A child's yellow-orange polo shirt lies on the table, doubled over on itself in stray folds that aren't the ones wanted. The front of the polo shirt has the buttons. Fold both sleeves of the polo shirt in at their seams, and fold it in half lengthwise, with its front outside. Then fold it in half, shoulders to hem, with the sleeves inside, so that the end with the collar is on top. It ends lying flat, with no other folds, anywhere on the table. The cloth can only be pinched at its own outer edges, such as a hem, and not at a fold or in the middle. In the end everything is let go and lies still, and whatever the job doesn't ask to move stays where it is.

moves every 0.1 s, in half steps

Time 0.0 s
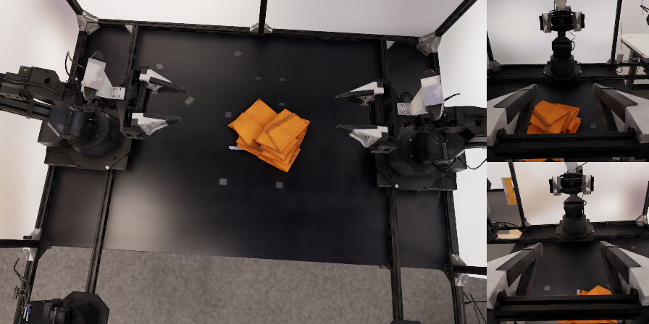C575 R549651318401494513513505599061 L470652327599498488488503401060

R499518490493496492500
R497536480487492483500
R496548472476490474500
R495550466470490468500
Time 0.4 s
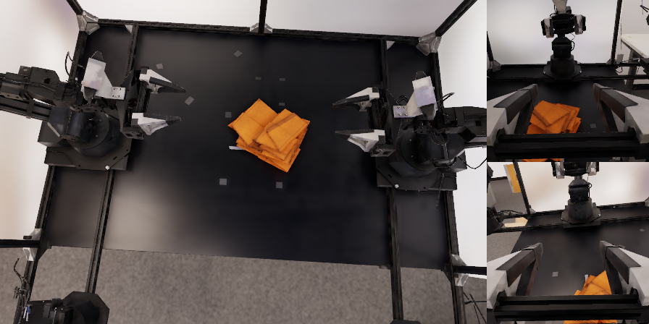C575 R548658316401506510511512599061 L470652327599498488488503401060

R495546466467492466500
R493538466467494466500
R491534467469498466500
R491534465471500464500
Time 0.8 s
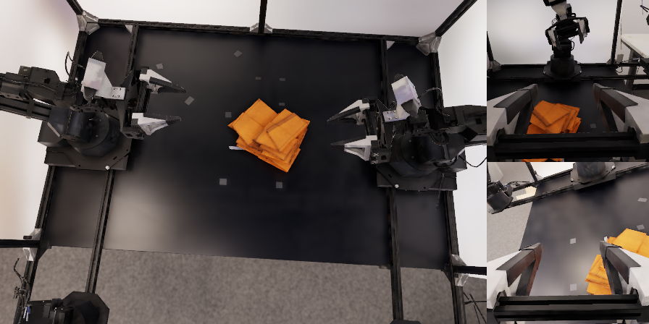C575 R548668311405529504513530594061 L470652327599498488488503401060

R491536465479504463500
R491534463485504463500
R491536465491506463500
R491536467493508460500
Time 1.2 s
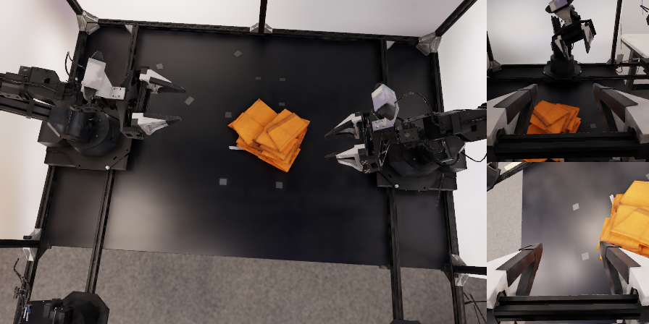C575 R548677306415552503526538589061 L470652327599498488488503401060

R492536469495510460500
R491536467495514462500
R493536464499518464500
R493538462503518464500
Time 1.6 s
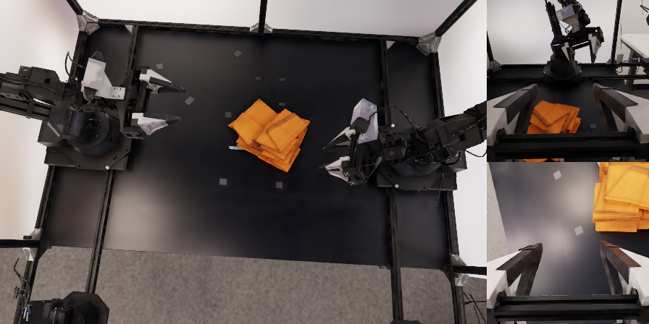C575 R548686301432572509545532584061 L470652327599498488488503401060

R491536465510520467500
R491536467514524469500
R491536467520526474500
R491534467524526478500
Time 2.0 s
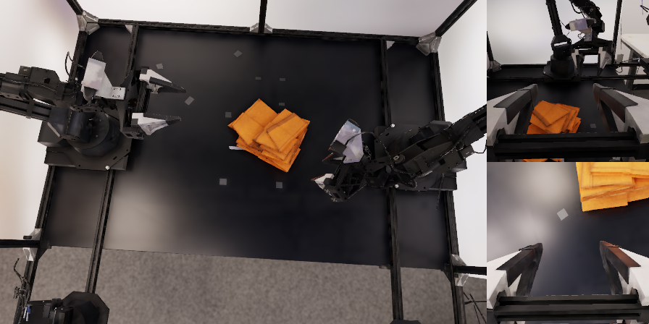C575 R547696296451583525563514576061 L470652327599498488488503401060

R490532469529526486500
R490530471533528489500
R492528473536526497500
R492526473538524501500
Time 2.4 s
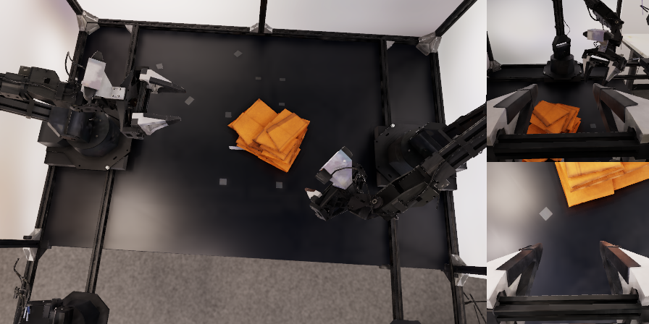C575 R547704292464580549576495565061 L470652327599498488488503401060

R492524473539522507500
R492522475539522511500
R492518477537520517500
R492516479538518521500
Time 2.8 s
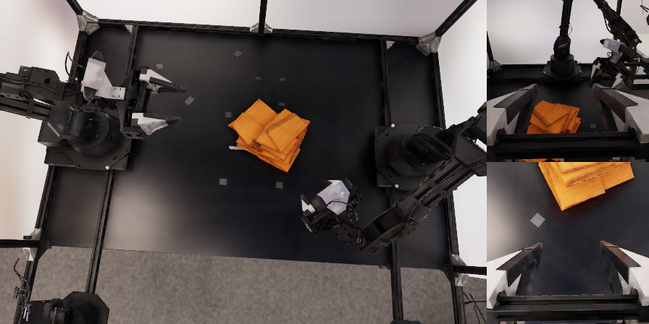C575 R547710289470564570585485550061 L470652327599498488488503401060

R490514479538516525500
R492514479538512527500
R493512481536510529500
R495510482536508531500
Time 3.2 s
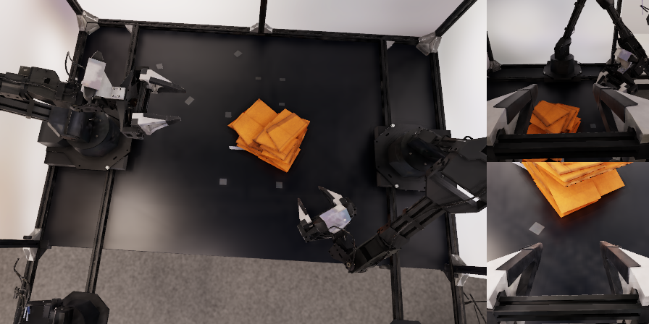C575 R546715287469545584590486540061 L470652327599498488488503401060

R495500484524504522500
R495496486520502523500
R495496486520504525500
R497496486520502525500
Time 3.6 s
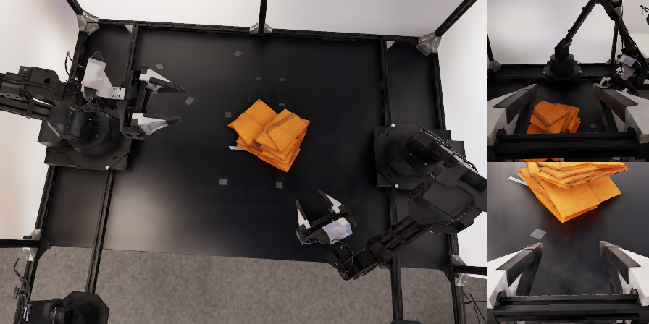C575 R546719286468526591593492535061 L470652327599498488488503401060

R497494486516500521500
R497496488511500517500
R497496488509500515500
R497496488509500515500
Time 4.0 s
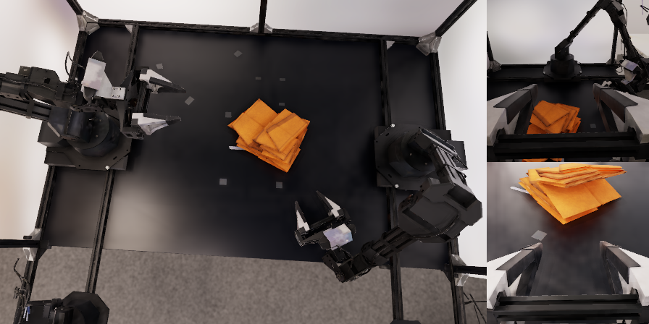C575 R546721285468516593594496533061 L470652327599498488488503401060

R497490488507498512500
R497486488503498510500
R499484490501498508500
R499482490499498508500
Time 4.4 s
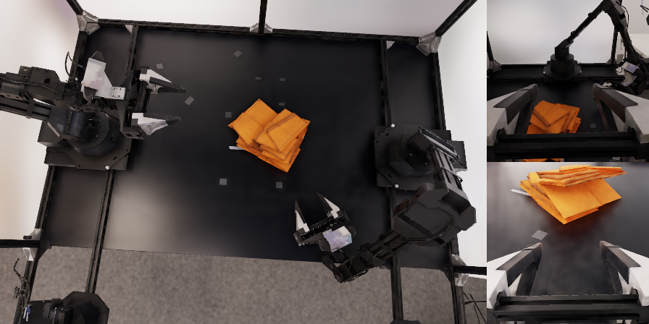C575 R546722285468513594594496533061 L470652327599498488488503401060

R499482490498498506500
R499480490498498506500
R499482492
R498484494
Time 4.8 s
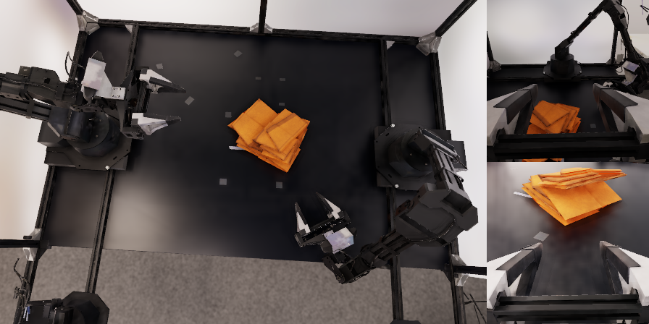C575 R546721284467512593594498534061 L470652327599498488488503401060

R498488496
R498494498
hold
hold
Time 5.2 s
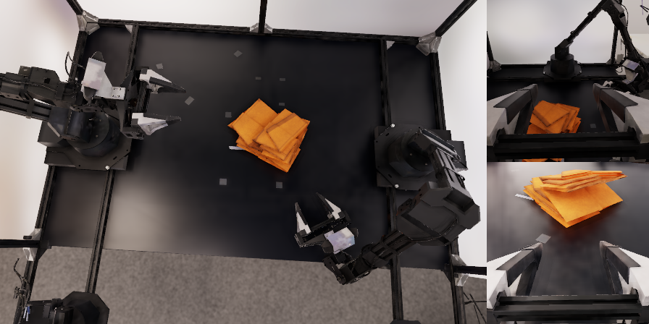C575 R545720284466512593594499534061 L470652327599498488488503401060

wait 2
R495496510506500502500
R490494521510500505500
R494496523510500503500
R494498529512502503500
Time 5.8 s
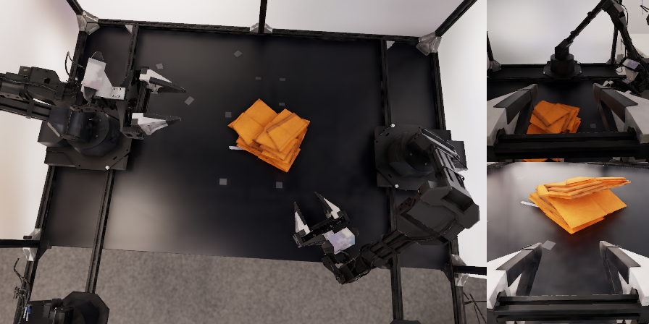C575 R544718284465509593594502535061 L470652327599498488488503401060

R494500533514502501500
R497502534516502501500
R496504532514502499500
R498504530514502499500
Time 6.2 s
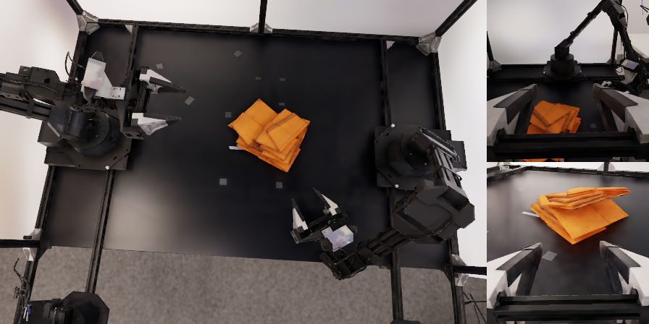C575 R542716287464503593593503536061 L470652327599498488488503401060

R498504530514504499500
R498506532514504499500
R500508526512502497500
R504510522510502497500
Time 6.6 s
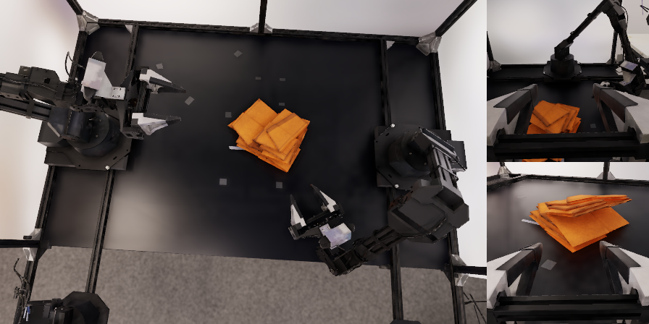C575 R541715289465499594594503535061 L470652327599498488488503401060

R505510516506502496500
R505510516506502496500
R505510516506502496500
R505510516506502496500
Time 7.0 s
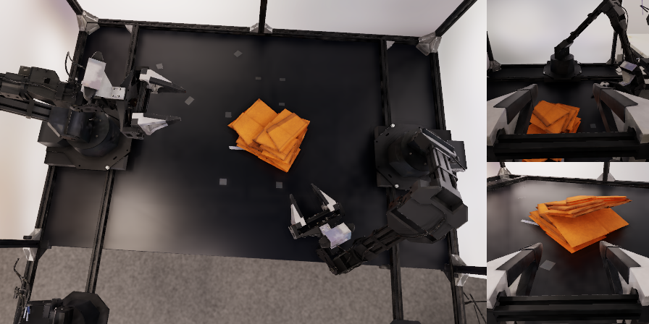C575 R541716290465498594594503535061 L470652327599498488488503401060

R505508514504502496500
R503506508
R500504504
hold
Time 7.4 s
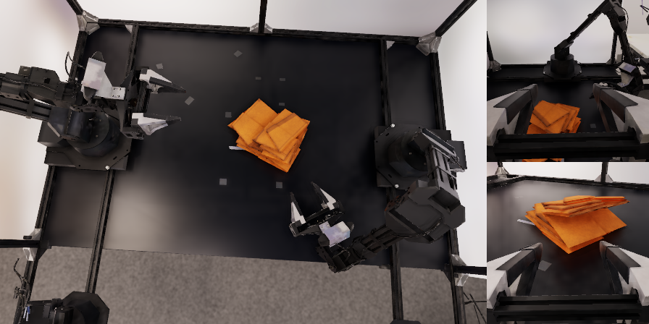C575 R542716291465497594594501535061 L470652327599498488488503401060

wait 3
R504486500492508505500
R506472498484514507500
R503462508475522514493
R495456516467526518493
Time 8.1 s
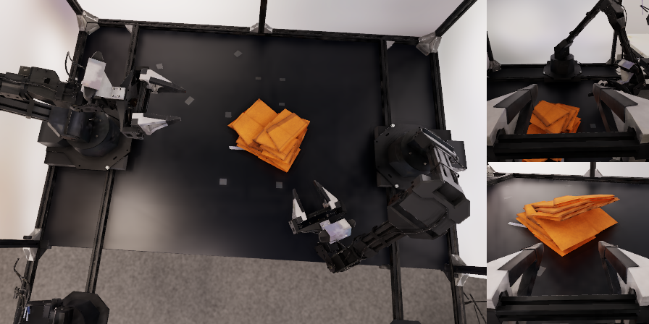C575 R544714293474504596596506526057 L470652327599498488488503401060

R488458529463528521493
R485462535463530521500
R483464539463528521494
R481466542462528523495
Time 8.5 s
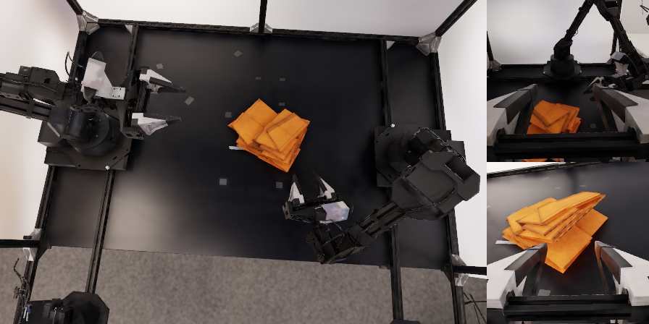C575 R543709301490521597598518506049 L470652327599498488488503401060

R479468544462528523494
R479470546463528521500
R480470548465528521494
R478470548464528523500
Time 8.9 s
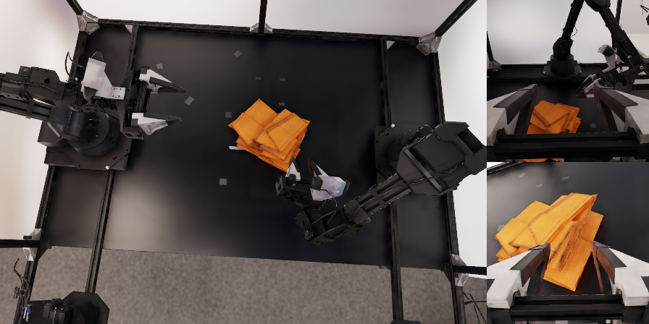C575 R541706310504539592595527485043 L470652327599498488488503401060

R476470548464528525494
R474472550464528525500
R474474550466528523494
R472474550466528523500
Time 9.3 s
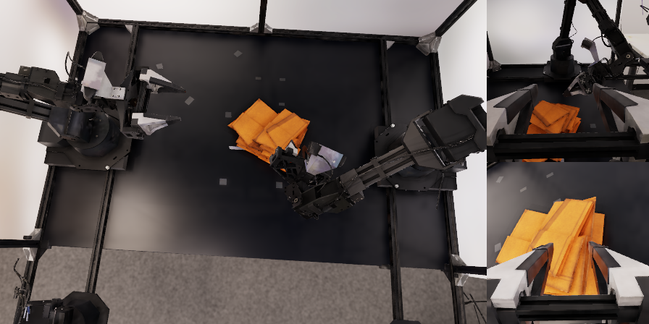C575 R539704320515557581587531462036 L470652327599498488488503401060

R472474548466526523500
R470476550466526523500
R470478550466526523500
R470478550466526523500
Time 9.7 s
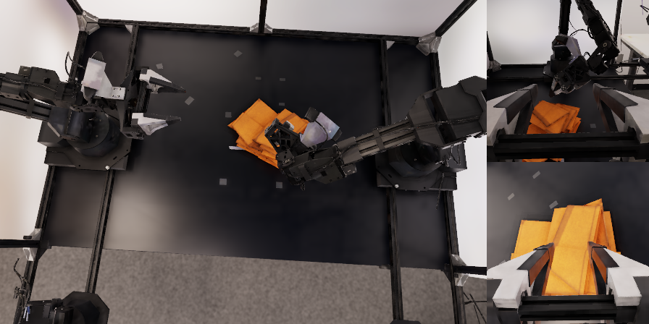C575 R537703330521573565576530442035 L470652327599498488488503401060

R470480548466526525500
R469480544470526524500
R474482530479518518500
R476484524481514517500
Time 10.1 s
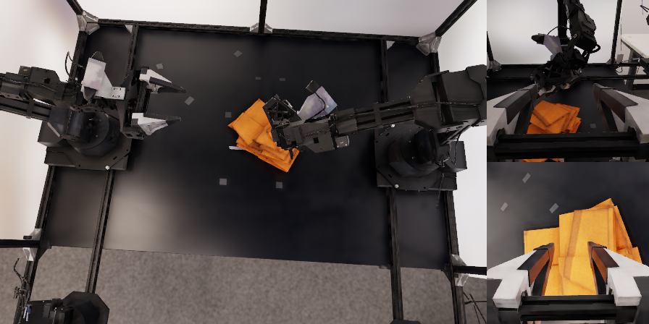C575 R536703337524584550564525427035 L470652327599498488488503401060

R475486520481512517500
R474486522481512517500
R477484520485510515500
R479488514489508513500
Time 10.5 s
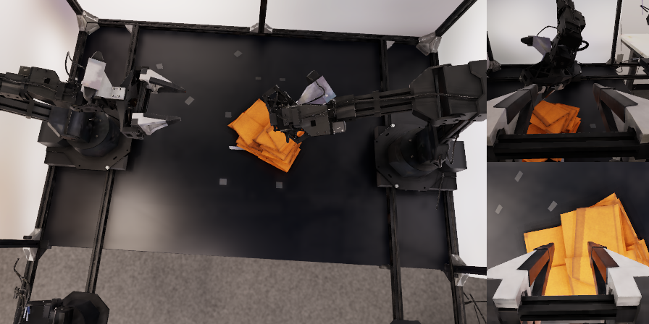C575 R534705341523590538556520420035 L470652327599498488488503401060

R479492510491508513500
R479492508491506513500
R479496510491506513500
R479496510493504511500
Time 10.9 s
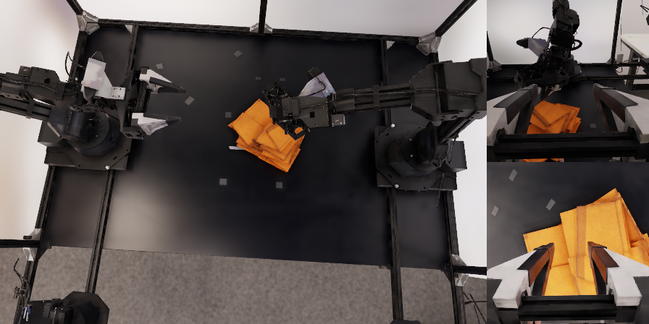C575 R534706342521592532551517416035 L470652327599498488488503401060

R480492505497502508500
R482490501500500506500
R482490501500498506500
R482490501500498506500
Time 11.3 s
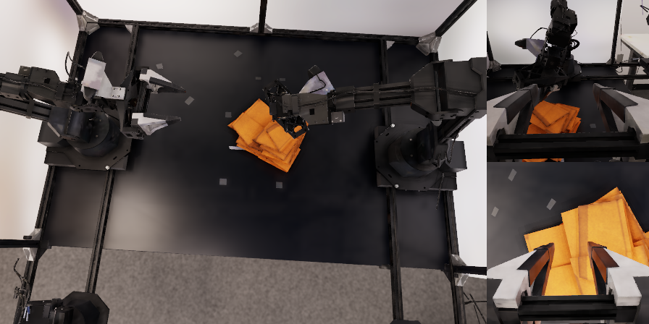C575 R533706342520593531550517415035 L470652327599498488488503401060

R484490501
R486492501
R492494501
R496498500
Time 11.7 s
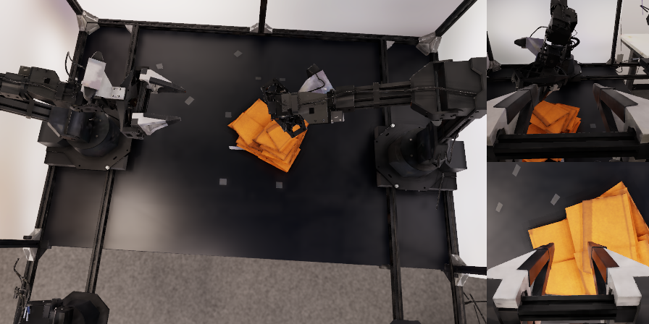C575 R532705342518593531550518415035 L470652327599498488488503401060

hold
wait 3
R506524500492498495500
R510544499485498491500
R510540501487500493500
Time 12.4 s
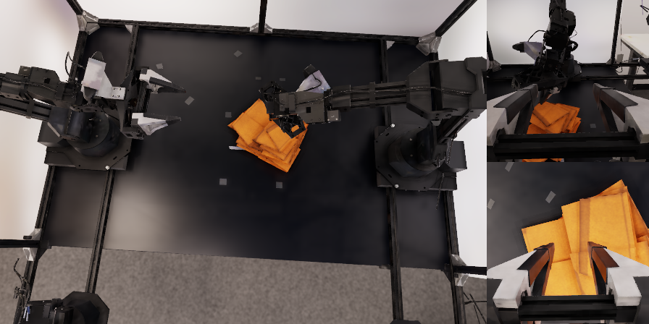C575 R531708342520594527552513416035 L470652327599498488488503401060

R514540503487500491500
R516542499487500491500
R516542499487500491500
R518538501489500491500
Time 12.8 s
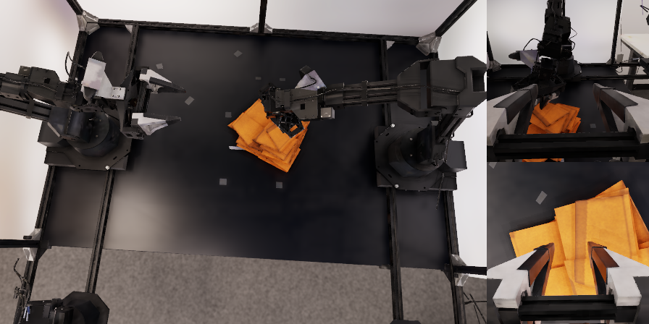C575 R532714342523595521554506416035 L470652327599498488488503401060

R516532501493500492500
R514528499
R512522499
R514522499
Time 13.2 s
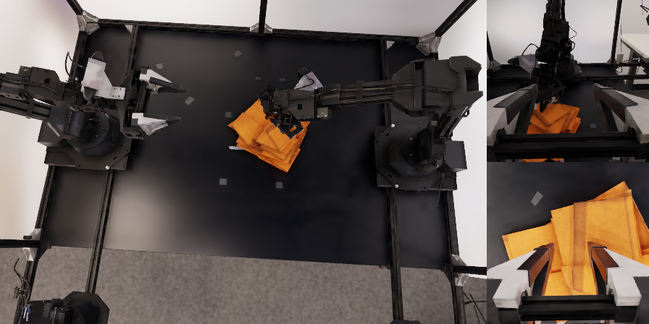C575 R532717342524595520555504416035 L470652327599498488488503401060

R512522499
R512524499
R512520499
R514514499
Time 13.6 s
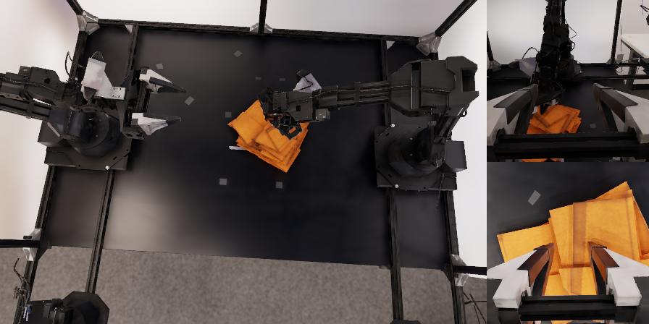C575 R532720342524595519555503417035 L470652327599498488488503401060

R514510501
R514508501
R512508501
R512508499
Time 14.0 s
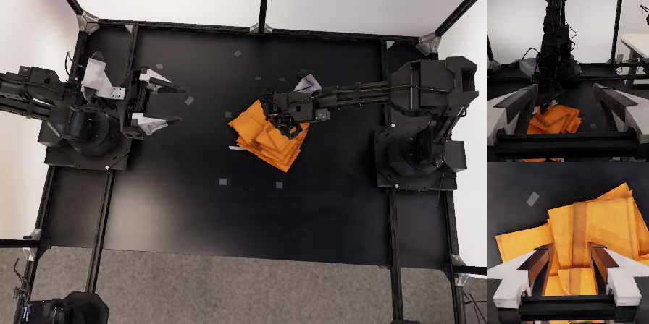C575 R533720342524595519555503416035 L470652327599498488488503401060

R510506501
R506504500
R504502500
hold
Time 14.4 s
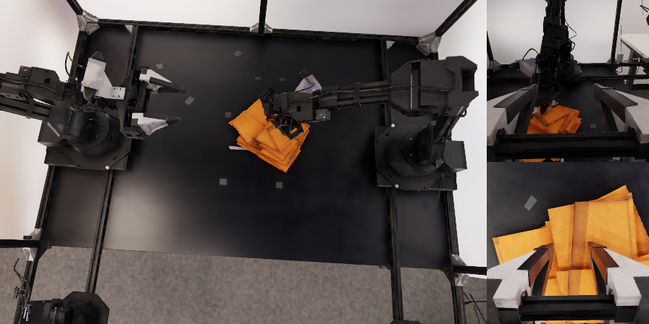C575 R534721342525595519554503416035 L470652327599498488488503401060

hold
R500500500500500500465
R500500500500500500465
R500500500500500500479
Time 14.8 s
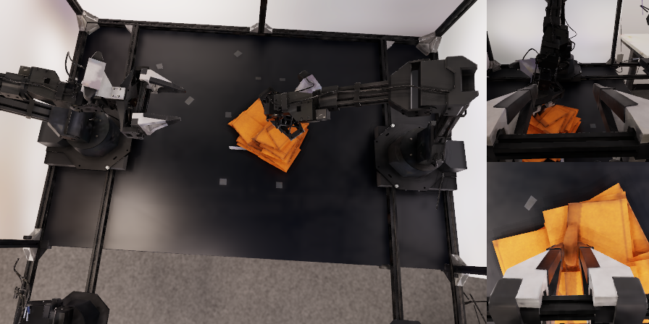C575 R534721342525595519554503416012 L470652327599498488488503401060

R500500500500500500489
R500500500500500500489
R500500500500500500489
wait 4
R498470496497496508490
R494440496493494517490
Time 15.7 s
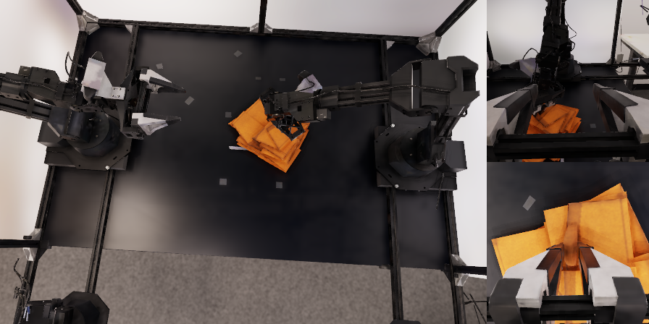C575 R534719342524595518555502416012 L470652327599498488488503401060

R482408497492486521490
R472392500494480523490
R456388501495474518490
R440386502497470518490
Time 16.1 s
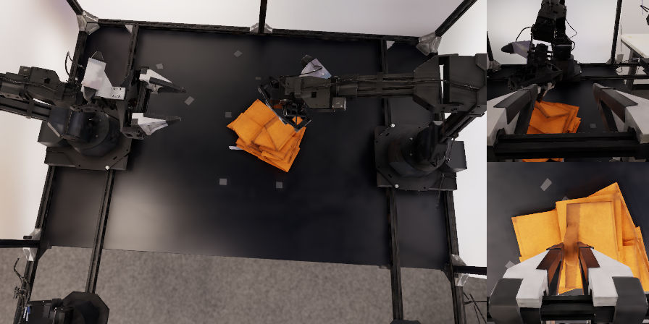C575 R530705342513598516565504424012 L470652327599498488488503401060

R428394503497466514490
R422396504499466514490
R410410505499466512490
R402424503501468510490
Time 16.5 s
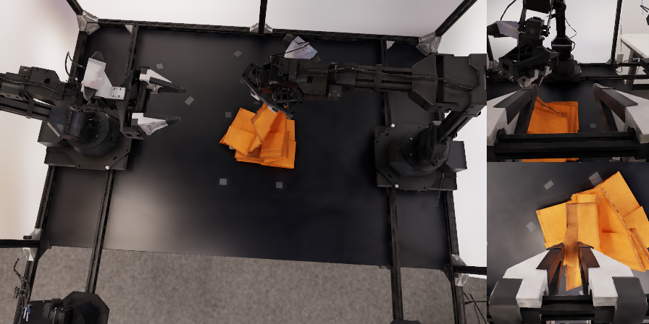C575 R517690343505599516579506439012 L470652327599498488488503401060

R410440501501472508490
R424450498500476506490
R438460497500480506490
R447462494500484506490
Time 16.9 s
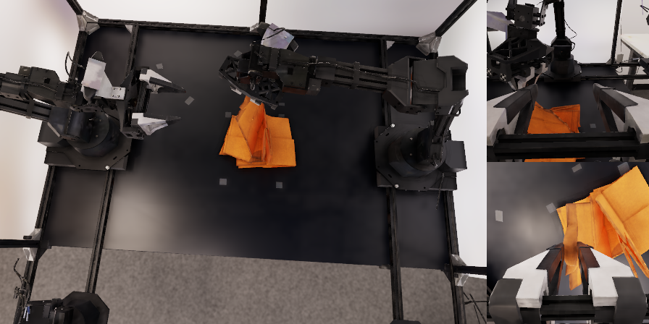C575 R506684344502599517586507449012 L470652327599498488488503401060

R465470493500490506490
R459462491501486508490
R447450490501480510490
R457456489503484508490
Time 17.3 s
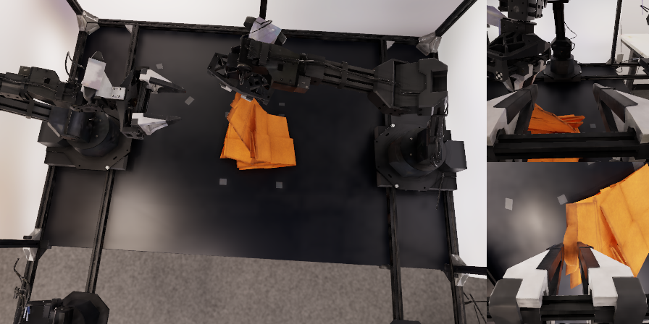C575 R500680345500599516589507455012 L470652327599498488488503401060

R475468490503492508490
R487478489500496506490
R489478491500496506490
R491480491500496506490
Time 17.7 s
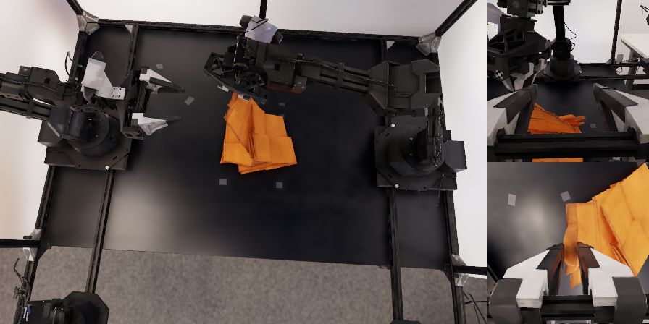C575 R498679344500599516589508456012 L470652327599498488488503401060

R491480493502496506490
R492482495502496506490
R496486494
R498492498
